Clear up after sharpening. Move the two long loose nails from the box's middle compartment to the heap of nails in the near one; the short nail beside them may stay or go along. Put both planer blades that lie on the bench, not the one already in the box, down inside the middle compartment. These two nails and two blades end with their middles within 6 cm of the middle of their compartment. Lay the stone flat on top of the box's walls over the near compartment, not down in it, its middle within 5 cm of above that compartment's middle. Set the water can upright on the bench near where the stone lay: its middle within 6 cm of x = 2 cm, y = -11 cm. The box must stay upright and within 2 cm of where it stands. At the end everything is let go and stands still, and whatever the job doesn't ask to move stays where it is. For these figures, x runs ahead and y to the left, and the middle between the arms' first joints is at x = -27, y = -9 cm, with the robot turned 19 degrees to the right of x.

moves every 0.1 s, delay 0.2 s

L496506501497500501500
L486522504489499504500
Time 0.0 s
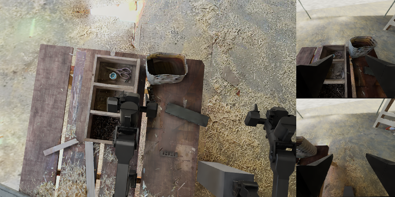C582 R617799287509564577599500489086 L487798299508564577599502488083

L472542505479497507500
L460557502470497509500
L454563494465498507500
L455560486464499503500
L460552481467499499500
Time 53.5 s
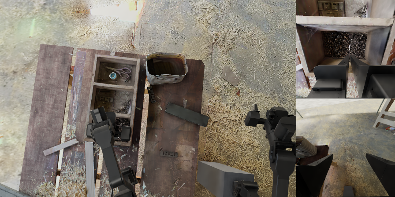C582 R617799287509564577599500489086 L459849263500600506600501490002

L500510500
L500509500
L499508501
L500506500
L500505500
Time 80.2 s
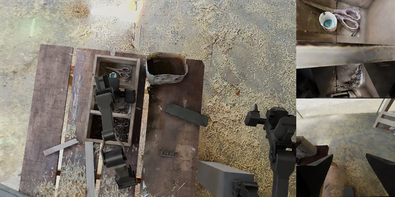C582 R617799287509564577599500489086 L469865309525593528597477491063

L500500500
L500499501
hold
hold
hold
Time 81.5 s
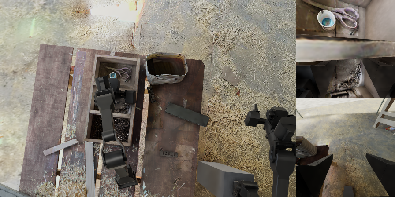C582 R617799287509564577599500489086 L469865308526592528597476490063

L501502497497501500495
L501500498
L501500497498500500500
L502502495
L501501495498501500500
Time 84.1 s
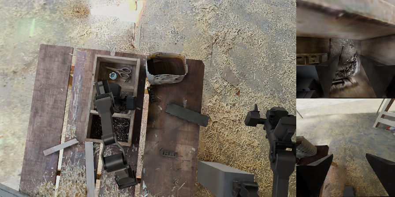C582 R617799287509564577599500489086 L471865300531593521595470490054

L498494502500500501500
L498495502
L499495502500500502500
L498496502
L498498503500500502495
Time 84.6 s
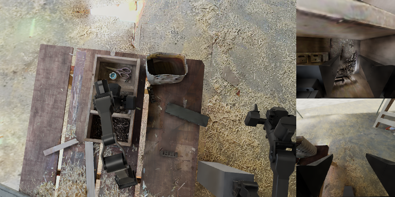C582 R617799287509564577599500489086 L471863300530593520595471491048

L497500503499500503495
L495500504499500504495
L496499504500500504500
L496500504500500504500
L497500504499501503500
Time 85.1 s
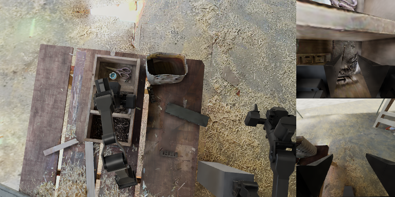C582 R617799287509564577599500489086 L470863301526595519596475490040

L496500503499500503500
L497500503
hold
hold
hold
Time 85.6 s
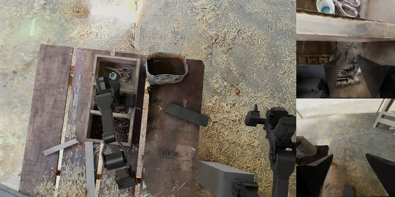C582 R617799287509564577599500489086 L468863302522596518597480490040

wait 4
L500500501498501501495
L500500503496501501495
L501501504495501500495
L502501504495502499495
L501501502497501500495
L501502501497501500495
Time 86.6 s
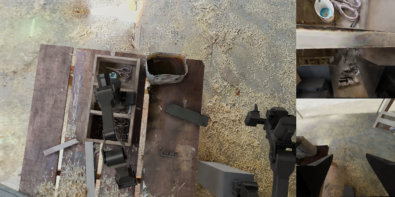C582 R617799287509564577599500489086 L468863304522597513597480490032

L501504501497501500496
L501504502497501500495
L501504502497501500495
L500504501
L500504500
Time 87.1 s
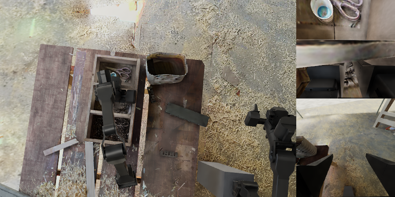C582 R617799287509564577599500489086 L469864305522597508597479490015

L499503500
L499503500
L500503499
L500503499
L500503499
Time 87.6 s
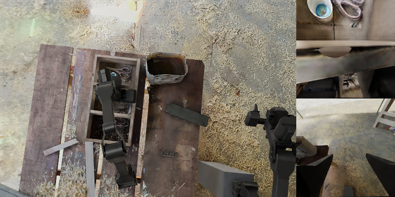C582 R617799287509564577599500489086 L469866305522597507597479490017

L500503500
L500504499
L500504499
L500503499
L500500500
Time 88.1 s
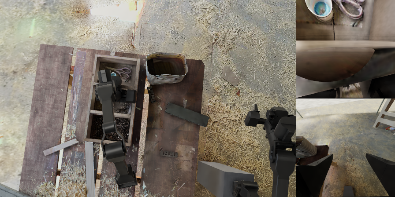C582 R617799287509564577599500489086 L469867305522597507597479490017

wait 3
L500502500
L500503500
L500503499
L500503500
L499503500500500500495
L499502500500500500495
L500502499500500500495
L502502499
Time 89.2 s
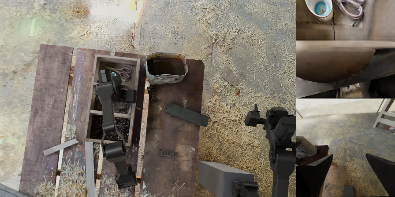C582 R617799287509564577599500489086 L468867305522597507597479490012

L502502500
L502501500
L502502499
hold
L502502499
L501502500
L502502499
L501502500
L502502500
L502502499
L501502500500500500495
L502502499499500499495
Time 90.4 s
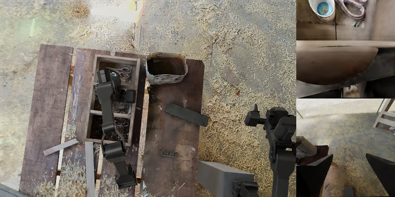C582 R617799287509564577599500489086 L468867305521597508597480490009

L503502499
hold
hold
hold
hold
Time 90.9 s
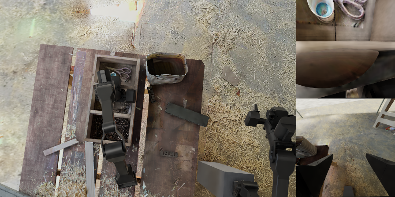C582 R617799287509564577599500489086 L468867305522597508597479490002

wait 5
L501495499
L501490498
L500485497
L499481498
L500488499
L500494500
hold
hold
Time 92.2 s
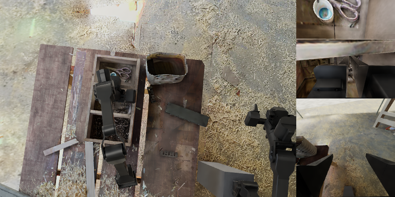C582 R617799287509564577599500489086 L468862304522597507597479490002

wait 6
L500487499
L500475499
L499462495501500502500
L498456489
L491457476502500506500
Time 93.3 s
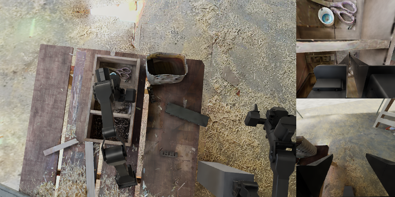C582 R617799287509564577599500489086 L468855304522597507597479490002

L487464464502500509500
L484469458501500511500
L485468458501500510500
L486468459502499510500
L486470460502499510500
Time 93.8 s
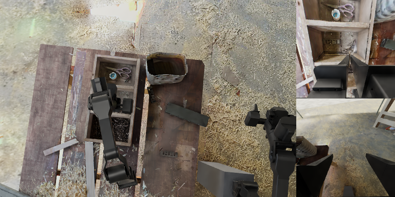C582 R617799287509564577599500489086 L463835290510599510599491489002

L488475467501500508500
L490480473501500506500
L495489486501500503500
L498497496
hold
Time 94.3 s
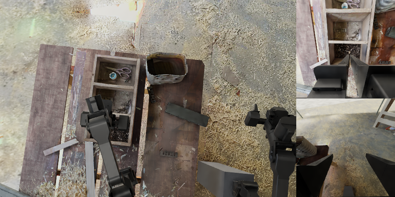C582 R617799287509564577599500489086 L458821273497599514599505490002

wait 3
L499506501
L497521504498500500500
L495539505
L494556503497500499500
L494565498497500499500
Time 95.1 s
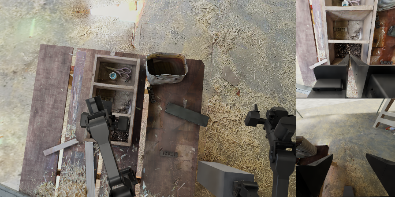C582 R617799287509564577599500489086 L457827274497599513599505490002

L496567492496500499500
L499561487496500499500
L501548487
L502529490
L501512495
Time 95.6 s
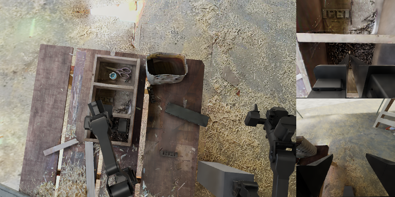C582 R617799287509564577599500489086 L455857270498600507599502490002

hold
hold
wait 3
L500500500499500499515
L500500500499500499515
L500499501500500500511
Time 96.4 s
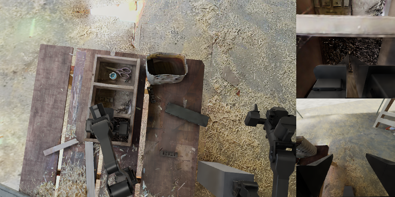C582 R617799287509564577599500489086 L455862268498600507599502490004

hold
hold
hold
L501489499
L503478499
L512467495500500500505
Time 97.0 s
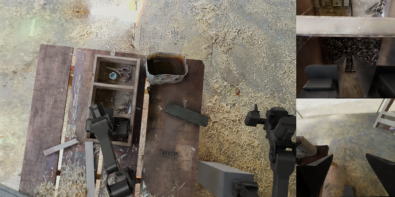C582 R617799287509564577599500489086 L455861269498600507599502490018

L521463491500500500505
L530463487500500500512
L534465484500500500510
L534466485501500500512
L532467485500500500507
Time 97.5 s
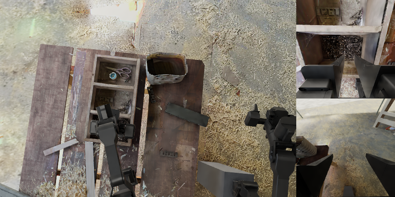C582 R617799287509564577599500489086 L465845265499600506599502489026

L527473488500500500510
L522478490500500500505
L511489495500499500505
L503496499
hold
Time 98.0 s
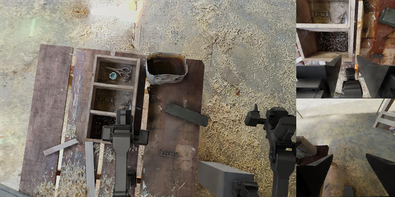C582 R617799287509564577599500489086 L478832259498600506599502489038

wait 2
L501500500
L502500500500499500500
L503501501500497500500
L504503501500495500500
L507504501500494499500
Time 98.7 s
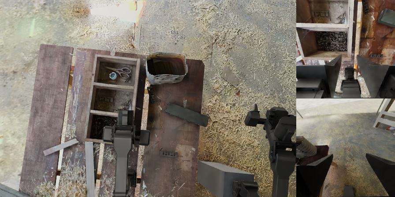C582 R617799287509564577599500489086 L479831259498600506600502491038

L508506501499493499500
L509506501499492499500
L511506501499490499500
L513507501499489499500
L514509500499488499500
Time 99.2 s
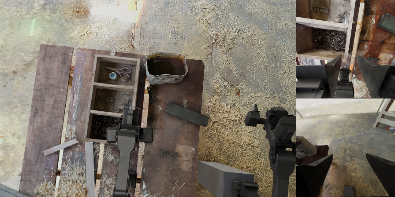C582 R617799287509564577599500489086 L482834259498600505600502502038

L515509500499487499500
L515509500499486499500
L516510499499486499500
L517511498498485499500
L518511497498484499500
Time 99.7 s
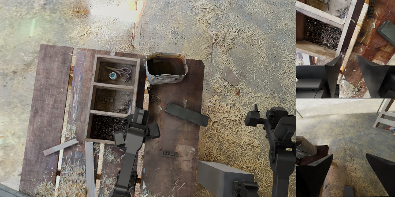C582 R617799287509564577599500489086 L490838259498600503597501524038

L518511496499484499500
L518511495499484500500
L519512494499483500500
L519512493498483500500
L518512492498483500500
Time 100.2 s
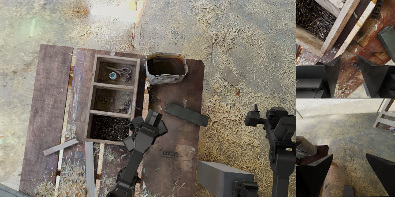C582 R617799287509564577599500489086 L499843258498600501587502549038

L518512491499483500500
L518512490500483500500
L517512490500483501500
L516511489499483501500
L515511489499484501500
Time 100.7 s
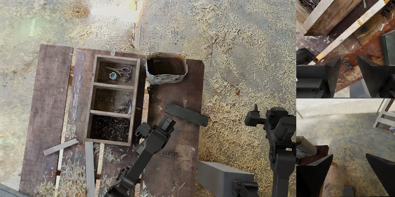C582 R617799287509564577599500489086 L507849254497600499569503572038

L514511488500484501500
L513511488500485501500
L512510488500486501500
L511510488500486501500
L510509488500486501500
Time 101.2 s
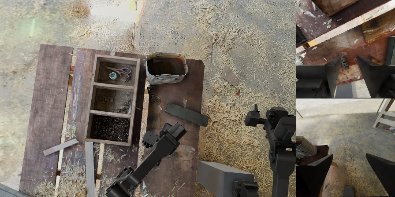C582 R617799287509564577599500489086 L514855248494600498547504588038

L509508488501487501500
L508508490501489501500
L506508490501490501500
L505506491500491500500
L504505491500492500500
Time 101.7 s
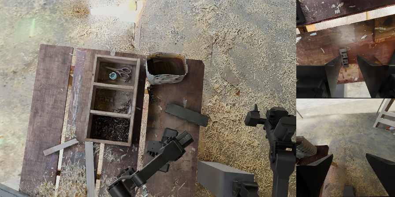C582 R617799287509564577599500489086 L519859243493600499526503596038

L504504494500493500500
L503504494500495501500
L502503496500496501500
L501502498
hold
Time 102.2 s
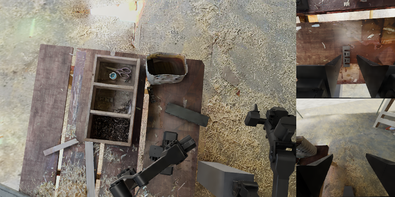C582 R617799287509564577599500489086 L521861239492600499515503599038

hold
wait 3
L501502499
L501504499
L500505499
L501504499
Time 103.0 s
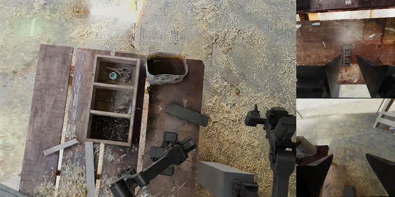C582 R617799287509564577599500489086 L521862239492600499514503599038

L500504499500499500500
L500504499
L501504499
L501505499
L501505499
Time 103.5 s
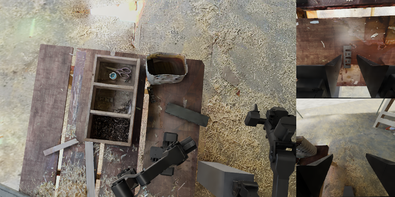C582 R617799287509564577599500489086 L521864239492600499513502599038

L500505499
L500504499
L500505499
L501505498
L500505499
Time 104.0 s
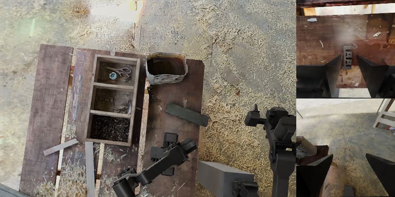C582 R617799287509564577599500489086 L522866238492600499513502599038

L500504499
L500505499500499500500
L501504499
L500505498
L501504499
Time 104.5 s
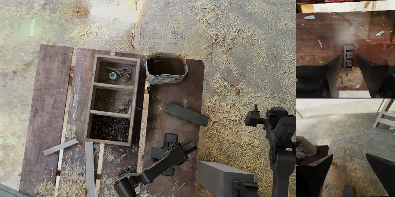C582 R617799287509564577599500489086 L522868238492600499512502599038

L501504499
L501503499
L500504500
L499504500
L500504500
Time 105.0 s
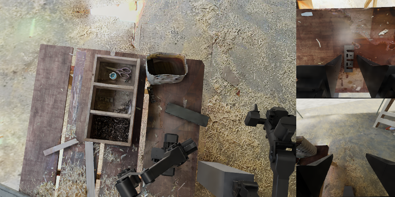C582 R617799287509564577599500489086 L523870238492600499512502599038

L500503500
L500500500
L500500500
L501499500
L500499500
hold
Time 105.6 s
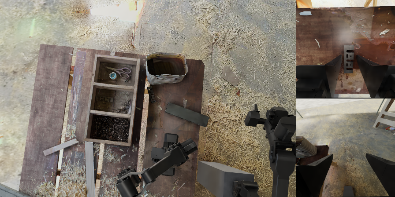C582 R617799287509564577599500489086 L523871238491600499512502599038

L500499500500500500495
L500500500500500499495
L500500500500500499495
L500500500500500500495
L500499499500500500495
L500499499500500500495
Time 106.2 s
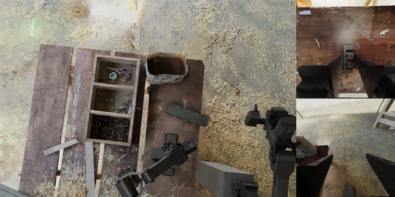C582 R617799287509564577599500489086 L523870238492600499512502599030

L500500500500500500495
L500500500500500500495
L500500500500500500495
L499500500500500500508
hold
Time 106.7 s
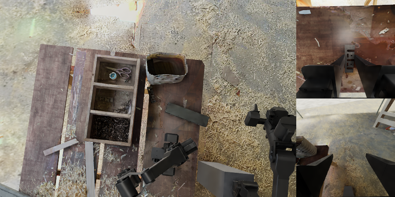C582 R617799287509564577599500489086 L523870238493600499512502599023

L499489501
L498478502
L492468511
L485464518
L479463525
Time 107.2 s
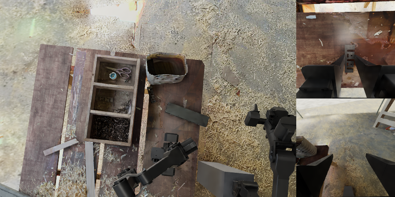C582 R617799287509564577599500489086 L522865239493600499512502599023

L475465528
L475467529
L476468528
L480473522
L484479518
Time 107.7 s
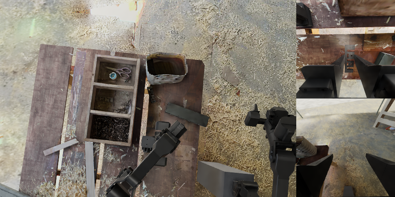C582 R617799287509564577599500489086 L512847251493600498512503599023

L492489509
L497496504
hold
hold
hold
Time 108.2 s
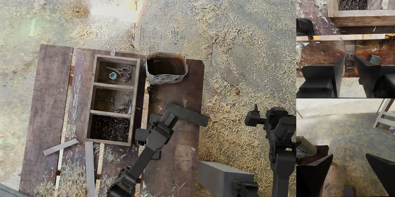C582 R617799287509564577599500489086 L507840257493600498512503599023

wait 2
L500500502500502500500
L499500504500503500500
L499499506499505499500
L499499507499507499500
L499499509499509498500
L498499511499510498500
L497499513499511498500
